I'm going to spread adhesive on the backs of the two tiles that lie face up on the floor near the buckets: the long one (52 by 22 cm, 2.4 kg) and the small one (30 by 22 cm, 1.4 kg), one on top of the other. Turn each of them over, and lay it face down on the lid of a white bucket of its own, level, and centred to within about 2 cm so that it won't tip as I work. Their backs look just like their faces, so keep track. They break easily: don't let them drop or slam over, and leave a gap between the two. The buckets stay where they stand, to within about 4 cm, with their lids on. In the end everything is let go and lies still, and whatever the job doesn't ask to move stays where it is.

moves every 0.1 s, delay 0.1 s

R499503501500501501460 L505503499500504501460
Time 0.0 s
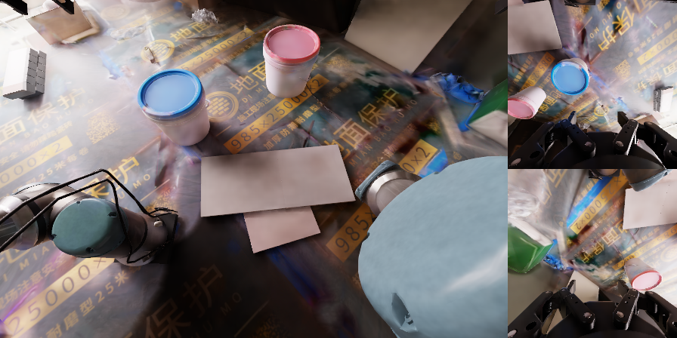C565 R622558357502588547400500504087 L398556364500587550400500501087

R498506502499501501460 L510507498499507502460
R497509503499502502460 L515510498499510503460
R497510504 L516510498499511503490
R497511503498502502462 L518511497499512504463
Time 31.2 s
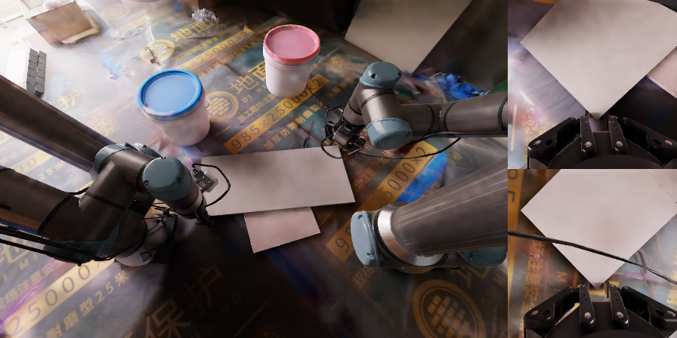C565 R571663346501600500423501564034 L454663284495600498577502437034

L499504502
L499504502
L500504501
L499504502
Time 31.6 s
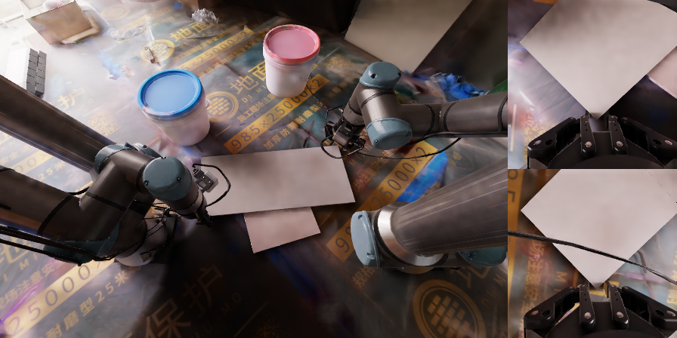C565 R571663346501600500423501564034 L454663284495600498577502437034

L499504502
L500504501
L499504502
L499504502
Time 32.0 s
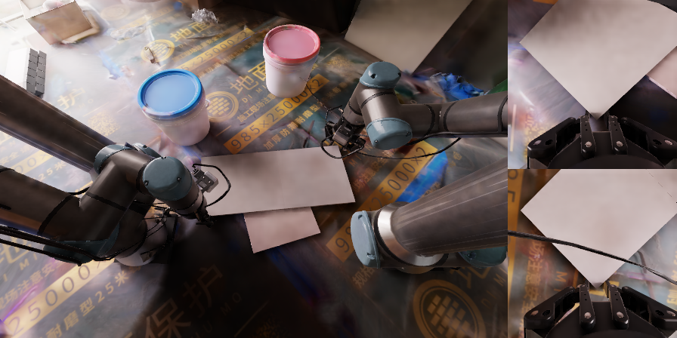C565 R571663346501600500423501564034 L454663284495600498577502437034

L499504502
L499504502
L499504502
L499504502
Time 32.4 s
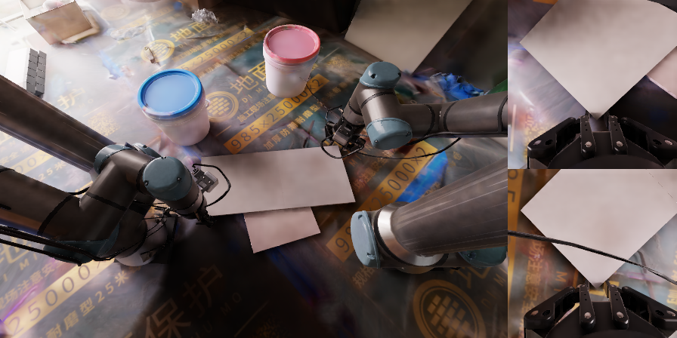C565 R571663346501600500423501564034 L454663284496600498577502437034

L499504502
L499504502
L499504502
L499504502
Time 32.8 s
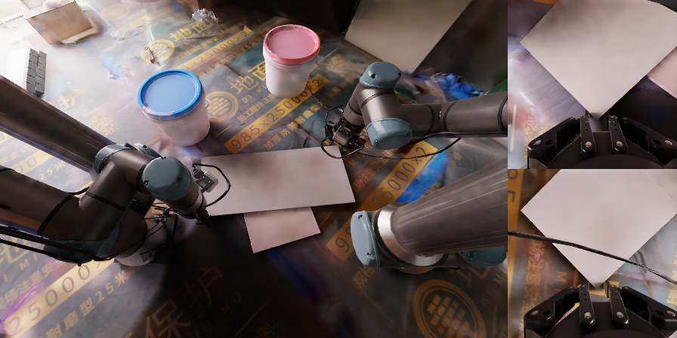C565 R571663346501600500423501564034 L454663284495600498577502437034

L499504502
L499504502
L500504501
L499504502
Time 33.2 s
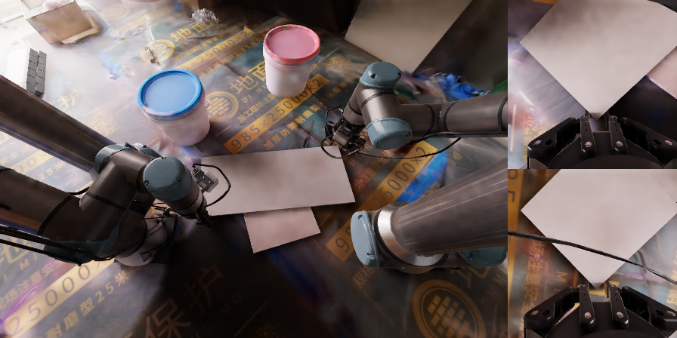C565 R571663346501600500423501564034 L454663284495600498577502437034

L499504502
L499504502
L499504502
L499504502
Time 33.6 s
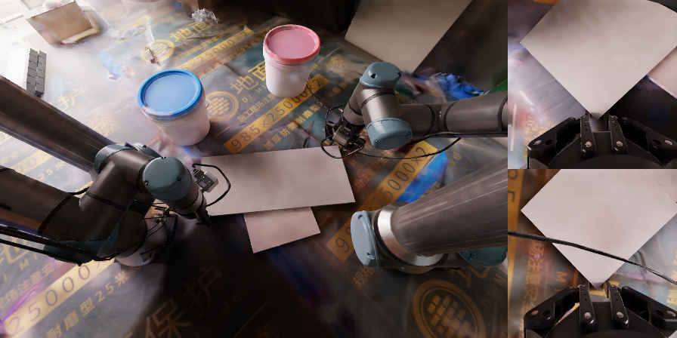C565 R571663346501600500423501564034 L454663284495600498577503437034

L500504501
L499504502
L499504502
L500504501
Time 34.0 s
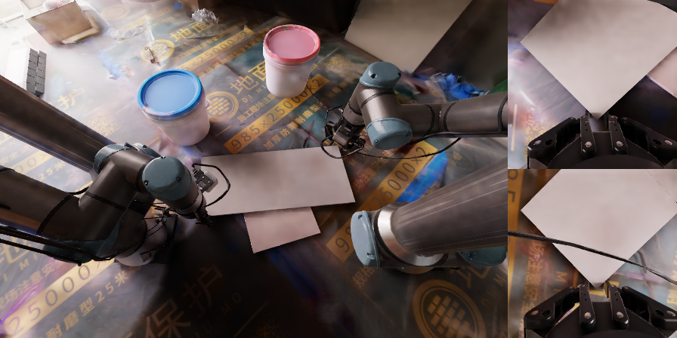C565 R571663346501600500423501564034 L454663284495600498577502437034

L499504502
L499504502
L499504502
L499504502
